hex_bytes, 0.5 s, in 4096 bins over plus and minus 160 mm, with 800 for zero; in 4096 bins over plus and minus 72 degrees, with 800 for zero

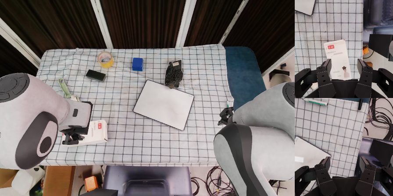R 274 583 113, 2 100 1, 16 0 -99, 60. L -243 581 129, 2 100 -1, -4 -1 -100, 53. Camera 857, -1 92 40, 100 1 0

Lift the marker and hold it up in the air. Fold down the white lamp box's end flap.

C0951FC1F8047F74544B4817723B048037C077F92A
